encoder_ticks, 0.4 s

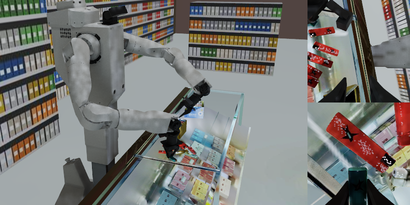R joints -41 -44 68 89 28 9 76, 519 -170 13, -11 10 -99, 64 77 1, 23. L joints 71 32 -92 -78 39 38 84, 512 2 193, -62 -45 -64, -77 18 61, 30. Camera 962 -1655 891, -32 88 -34, 94 34 0
1576,1552,2822,3060,2366,2154,2917,23,2858,2415,1003,1162,2496,2476,3002,30

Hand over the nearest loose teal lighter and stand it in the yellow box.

1573,1549,2821,3071,2363,2153,2925,18,2858,2415,1003,1162,2496,2476,3002,31
